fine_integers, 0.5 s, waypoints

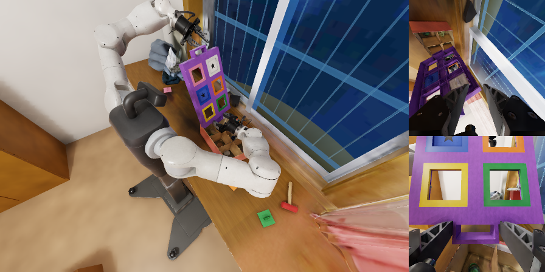R 383 -59 232, 0 100 -9, 100 0 0, 76. L 486 159 555, 25 -87 -42, 84 -2 55, 32. Camera -110 -435 913, 41 40 -82, 70 -71 0
38261,-5926,23182,-12705,-12727,-11627,7603,48591,15931,55522,16738,11505,-4074,3162

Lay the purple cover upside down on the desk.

38273,-5926,23206,-12713,-12715,-11628,3534,38814,12233,56389,11680,11555,-12140,3136
